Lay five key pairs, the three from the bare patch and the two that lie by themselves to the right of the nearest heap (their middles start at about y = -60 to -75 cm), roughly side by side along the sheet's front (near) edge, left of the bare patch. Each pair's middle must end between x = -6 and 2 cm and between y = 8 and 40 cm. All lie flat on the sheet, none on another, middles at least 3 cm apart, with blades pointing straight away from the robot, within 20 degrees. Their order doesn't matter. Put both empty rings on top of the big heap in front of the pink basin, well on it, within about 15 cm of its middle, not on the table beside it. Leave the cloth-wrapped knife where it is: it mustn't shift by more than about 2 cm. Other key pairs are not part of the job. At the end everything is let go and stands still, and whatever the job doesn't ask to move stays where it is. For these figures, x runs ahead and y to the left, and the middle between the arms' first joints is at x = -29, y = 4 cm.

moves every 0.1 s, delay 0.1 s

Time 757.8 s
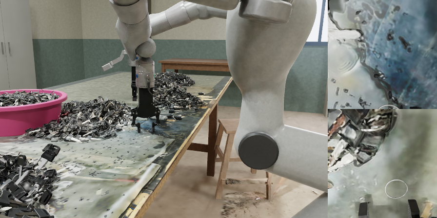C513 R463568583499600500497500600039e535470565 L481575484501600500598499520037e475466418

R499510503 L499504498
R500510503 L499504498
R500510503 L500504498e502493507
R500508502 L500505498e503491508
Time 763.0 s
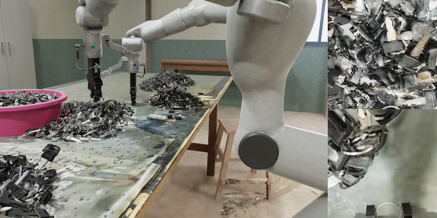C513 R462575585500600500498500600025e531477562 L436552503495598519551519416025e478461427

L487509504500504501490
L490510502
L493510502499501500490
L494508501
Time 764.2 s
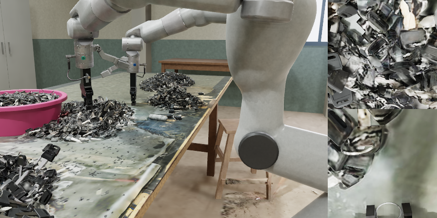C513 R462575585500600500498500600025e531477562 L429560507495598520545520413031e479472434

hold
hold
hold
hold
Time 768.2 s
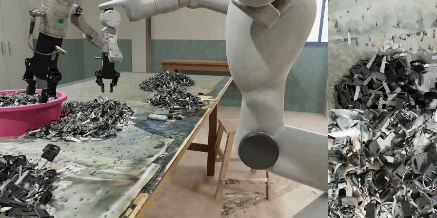C513 R441551536492600500411493455025e522461548 L426533414465593513580536452035e503462351

R489498480502481501490
R489498480502481501490
R489500480502481502490
R489501480502481502490
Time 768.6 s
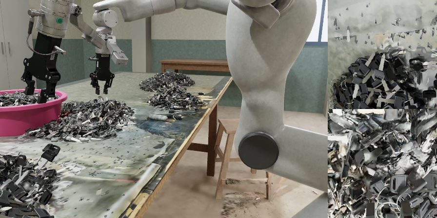C513 R438551528491600500427494432025e519463542 L425533414465593513580537453035e504462350

R489503479502481501490
R489505479502483501490
R492504486501489501490
R494505491501494501490
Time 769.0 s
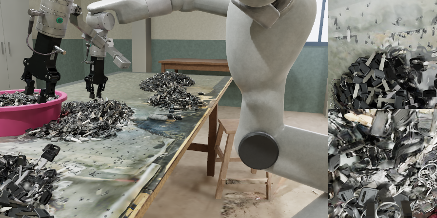C513 R434554519490600500447494415025e516466536 L425533414465593513580537453035e504462350

R494506493501497501490
R495506492501497500490
R496504495e498511496
R496503496e499509499
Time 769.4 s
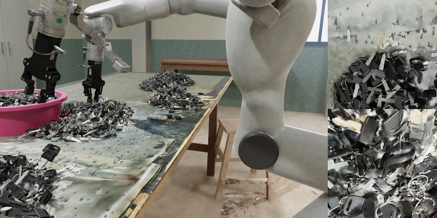C513 R433557516490600500452496413025e514469532 L425533414465593513580537453035e504462350

R497504496
R497503500
R497502499
R497502499
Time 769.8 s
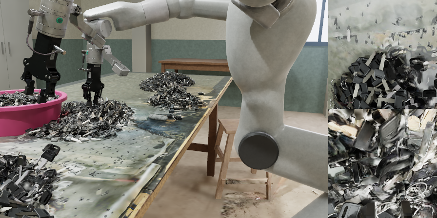C513 R433559515490600500452495413025e513472532 L425533414465593513580537453035e504462350

R497502500
R497500501500499501514
R497498502500499501512
R497496502501500501509
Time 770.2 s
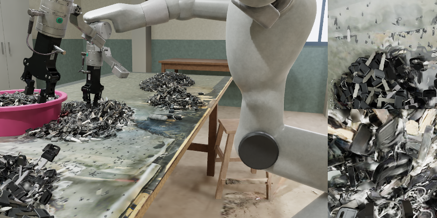C513 R432561514490600499452495412031e513473531 L425533414465593513580537453035e504462350

R498496502
R498496502
R497496502
R498497503
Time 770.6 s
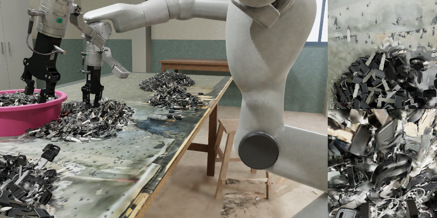C513 R432561514490599500452495412036e513472531 L425533414465593513580537453035e504462350

R499498501
hold
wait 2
R501490501
R502479501
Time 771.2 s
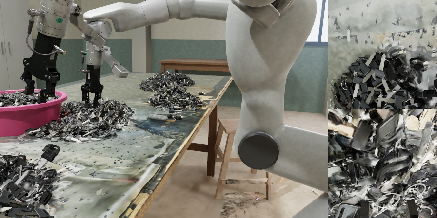C513 R432560515490599500452495412036e514471532 L425533414465593513580537453035e504462350

R510477506499506501500
R519480510498512501500
R522487513498516500500
R520492511498518500500
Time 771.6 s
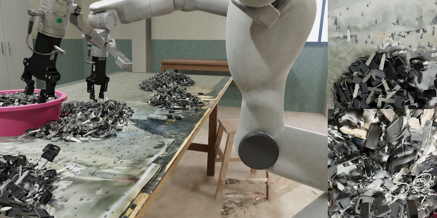C513 R437553518489599501442494419036e517464540 L425533414465593513580537453035e504462350

R520497509497518500500
R519498509497518501500
R519498509497518501500
R519498509497519501500
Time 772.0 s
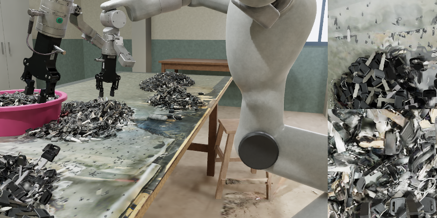C513 R446552521489599500422492438036e523459549 L425533414465593513580537453035e504462350

R519499509497519501500
R519499509497518501500
R519499509498518500500
R519499510498519500500e515493514
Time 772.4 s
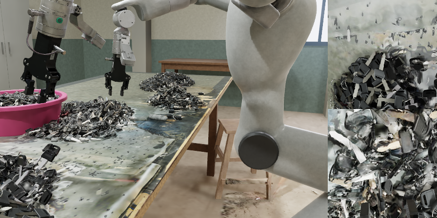C513 R453551525488599500408489463036e530457556 L425533414465593513580537453035e504462350

R518499509497519501500
R518499510497518501500
R519500509497518501500
R519500509497518501500
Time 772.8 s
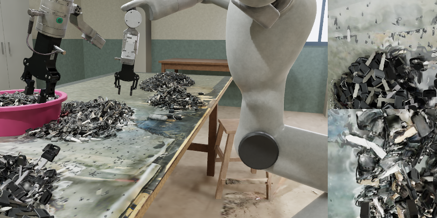C513 R461552529487599500401487490036e536455562 L425533414465593513580537453035e504462350

R518499508497518501500
R518499508497519501500
R518500508497519500500
R518501508496518500500
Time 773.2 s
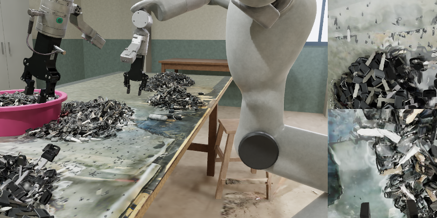C513 R469552533486599500403487519036e543456568 L425533414465593513580537453035e504462350

R518502508496518501500e521515518
R520503508497519501500e521517517
R520504507496519500500
R520504508496518500500
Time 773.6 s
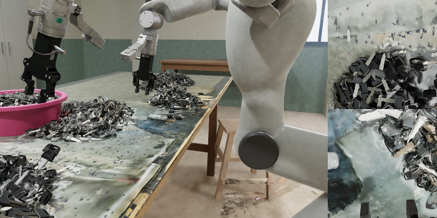C513 R476552536485599500412487546036e551461575 L425533414465593513580537453035e504462350

R520505509496519500500
R520505508496519500500
R520505508496519500500
R520506508496518500500e520495506
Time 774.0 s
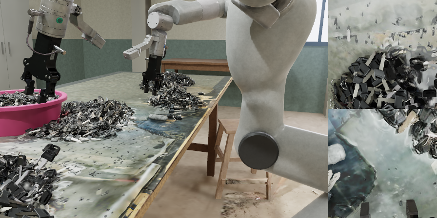C513 R484553539485599499428489569036e560468580 L425533414465593513580537453035e504462350

R519504511498518500500
R516500511498519501500
R518502510497519501500
R519504510497518501500
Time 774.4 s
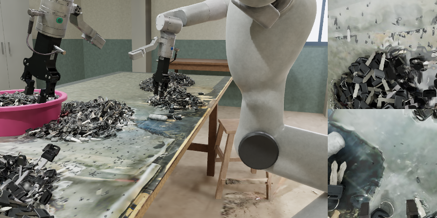C513 R492555543484599499450493586036e568468582 L425533414465593513580537453035e504462350

R519505510497518501500e522497503
R519506510497519500500e521494502
R516504511498518501500
R515504509498515501500
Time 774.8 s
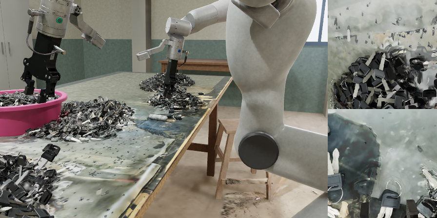C513 R500557546483599499475497597036e577468583 L425533414465593513580537453035e504462350

R514505507498512500500
R507502504499506500500
R505504502499503500500
R505506502
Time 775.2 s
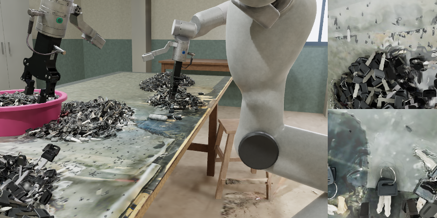C513 R504559549483599499489499599036e583469584 L425533414465593513580537453035e504462350

R506507503499502500500
R506506501
R505505501500502500500e503498500
R504505501e502498500
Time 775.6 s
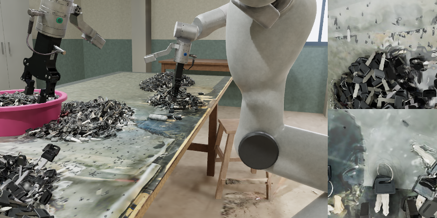C513 R506561550483599499491500600036e585470584 L425533414465593513580537453035e504462350

R503503502500502500500
R503503501
R502503501
hold
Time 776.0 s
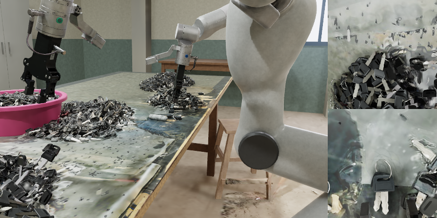C513 R507562550483599499493500600036e586470584 L425533414465593513580537453035e504462350

hold
hold
R497504498500497498500
R493507496501494495500
R493508496502492494500
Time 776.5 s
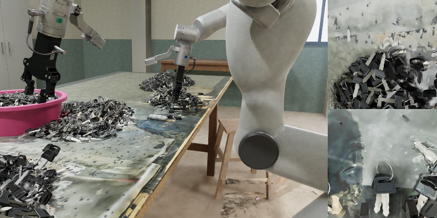C513 R506563550485599499491500600036e583469583 L425533414465593513580537453035e504462350

R493507497502491494500
R495507498501492494500
R495507498501493495500
R497507498501494495500
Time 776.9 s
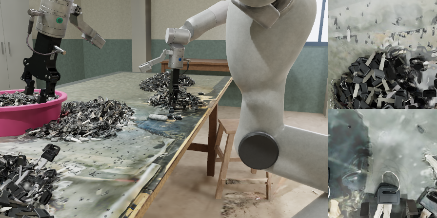C513 R504566549494600499480500598036e573467583 L425533414465593513580537453035e504462350

R499506498501494495500e481493495
R499508499501495497500e485493496
R498508501501496498500
R499505501
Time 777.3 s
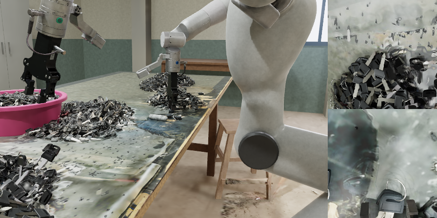C513 R504570548499600500472500596036e567466581 L425533414465593513580537453035e504462350

R500505500
R500506500
R500506500
R500506500
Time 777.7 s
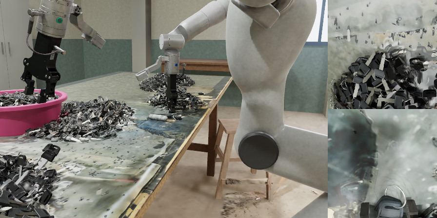C513 R504572549500600500471500596036e565466581 L425533414465593513580537453035e504462350

R500506500
R501504500
R501503499
R500504499e497497499
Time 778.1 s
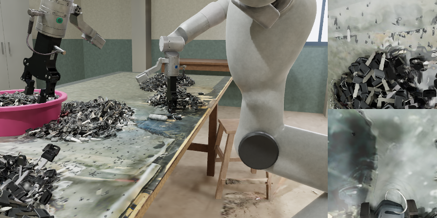C513 R504573549500600500471500596036e564467581 L425533414465593513580537453035e504462350

R500503500
hold
R499500501500500500481
R499500501500500500481
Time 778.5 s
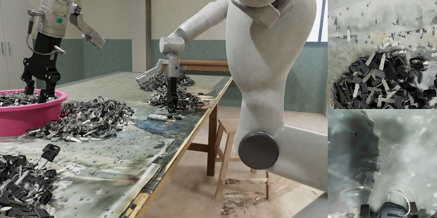C513 R504574548500600500471501596033e564467581 L425533414465593513580537453035e504462350

R500500500500500500488
R500500500500500500490
R500500500500500500490
R500500500500500500490
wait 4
R500490499
R499481498
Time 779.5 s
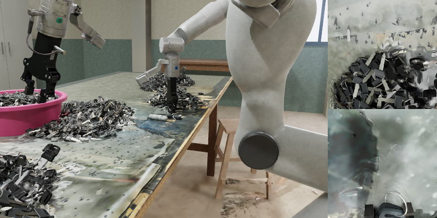C513 R504574548501600500471501596029e564466581 L425533414465593513580537453035e504462350

R497472493
R495468488
R493471480500494502490
R492476474500488502490
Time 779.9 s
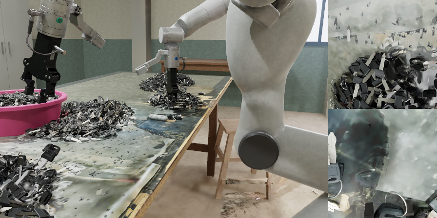C513 R504564545501600499471501596029e564462580 L425533414465593513580537453035e504462350

R493484471499484501490
R493491471499481501490
R495497471498480501490e481491491
R497500471498480500490e480488489
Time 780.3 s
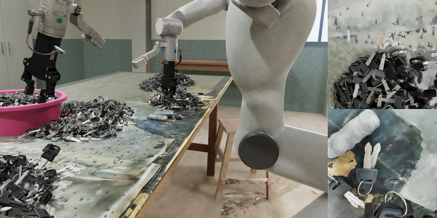C513 R500558534499600498449501586029e559460578 L425533414465593513580537453035e504462350

R495498474499480501490
R495498472498480502490
R497500471498481501490
R497501471498481501490e479482482
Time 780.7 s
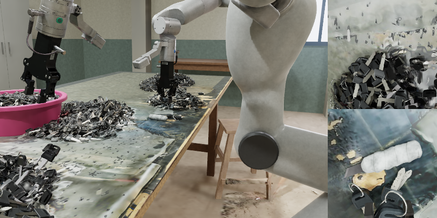C513 R498558523498600496427502568029e552456574 L425533414465593513580537453035e504462350

R496500471498480502490e480479480
R495498475500480503490
R495499474499480502490
R496500473498480502490
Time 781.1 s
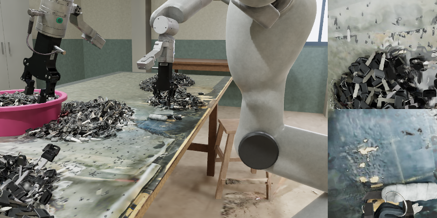C513 R496558511497600492410501544029e545451567 L425533414465593513580537453035e504462350

R495499474499481503490
R495499474499481503490
R494499474499481503490
R494499473499481503490e486504489
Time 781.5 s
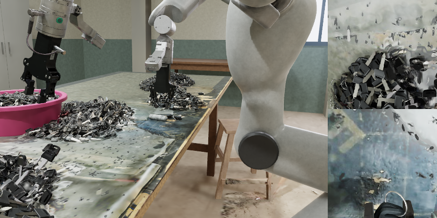C513 R494558501496599489401498517029e538448561 L425533414465593513580537453035e504462350

R494499472499481503490e486506490
R497501471498481502490
R496501472498481503490
R495500472498481504490
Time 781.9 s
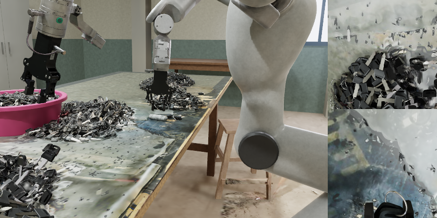C513 R492558490495599486401493489029e533449556 L425533414465593513580537453035e504462350

R496500472499481504490
R496500472499481504490
R495500472499480504490e488505486
R495500473499481504490e488506486
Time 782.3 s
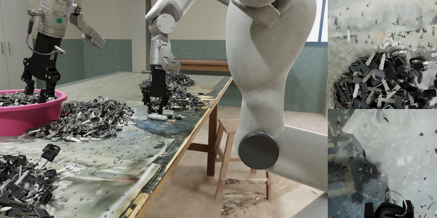C513 R489558479493598483409487462029e528448549 L425533414465593513580537453036e504462350

R497500471498482504490
R496500472499481504490
R496500472499481504490
R495500472499481505490
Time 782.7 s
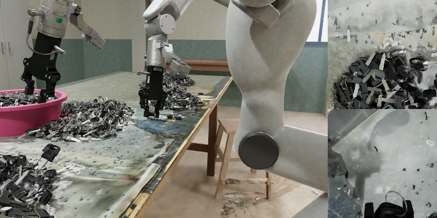C513 R487558468492597479424481438029e523449542 L425533414465593513580537453036e504462350

R496500472499481505490e490512488
R496500471499481505490e489515490
R497500470499482504490
R497500471499482505490
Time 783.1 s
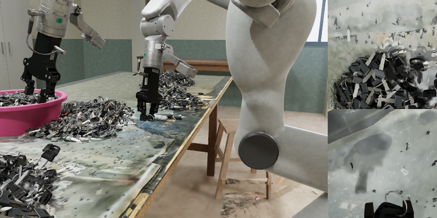C513 R485558458491597476446475420029e519453537 L425533414465593513580537453036e504462350

R496500471499482505490e491513487
R496500472499482505490e491518489
R497501471499482505490
R497502471500482505490
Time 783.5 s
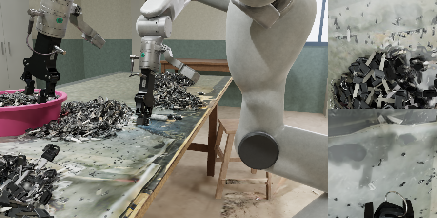C513 R482558447490596473472472408029e516457531 L425533414465593513580537453036e504462350

R496505468500482505490e491521482
R495508467500483505490e490528483
R501507478499491502490
R501510484499496501490
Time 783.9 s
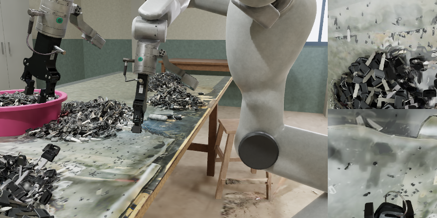C513 R480560436489595472497471404029e513464523 L425533414465593513580537453036e504462350

R498512485499497501490e496524493
R500514485500497500490e496529494
R502509489
R502508493
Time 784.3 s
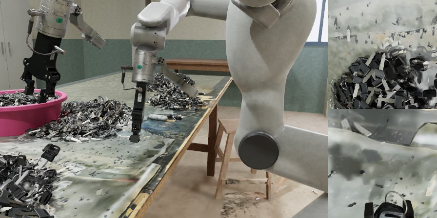C513 R479564431489595472502472404029e511471520 L425533414465593513580537453036e504462350

R500508495
R501509496e500522502
R502508496e500521503
R502506496
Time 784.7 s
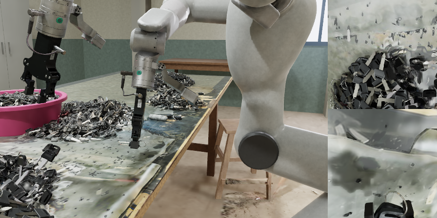C513 R479568430489595472503472404029e511477520 L425533414465593513580537453036e504462350

R501505497
R500505498
R500506499e502519504
R500505499e502521505
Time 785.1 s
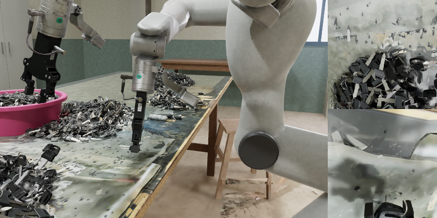C513 R479570429489595472502472404029e511481520 L425533414465593513580537453036e504462350

R502503498498501498514
R501501499499500499512
R499499500500500500509
hold
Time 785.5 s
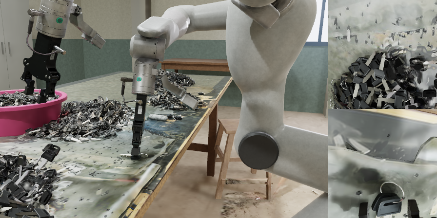C513 R479571429490595471502471404039e511485521 L425533414465593513580537453036e504462350

hold
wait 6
R500490501
R501480503
R502473511
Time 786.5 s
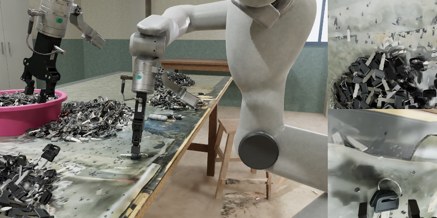C513 R480568429490595471502471404039e512484522 L425533414465593513580537453036e504462350

R502472519e503492523
R502478527501499501500e505493528
R505486531501499500500
R506493535503499500500
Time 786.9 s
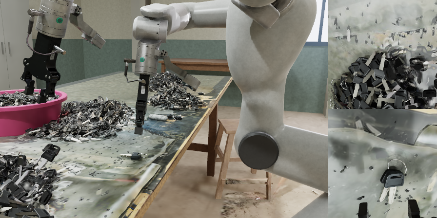C513 R481559437490595472503472404039e513481530 L425533414465593513580537453036e504462350

R505495536503498500500
R506498536503498499500
R506500537504498499500
R507500537504498500500
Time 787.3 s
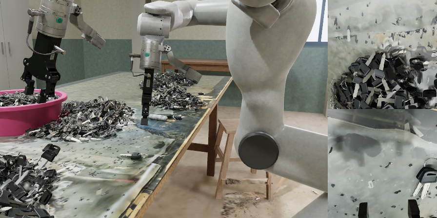C513 R484557451492597475506476403039e517477541 L425533414465593513580537453036e504462350

R507500537504498500500e511483522
R506500537504498499500e512482521
R505499537504498500500
R506500536504498500500
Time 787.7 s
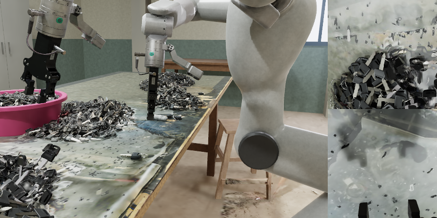C513 R487558465493598481510481402039e521472549 L425533414465593513580537453036e504462350

R507500536504498499500
R507500536504498499500
R506500537504498499500
R507500537503498499500e517487518
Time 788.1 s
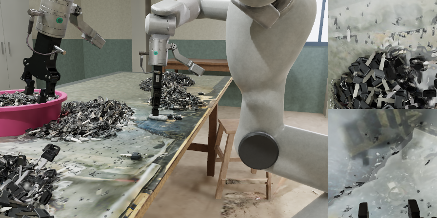C513 R490558479495599486513486402039e527470557 L425533414465593513580537453036e504462350

R507500536503499499500e518487517
R506499536504499500500
R506499536504498500500
R508499536504498499500
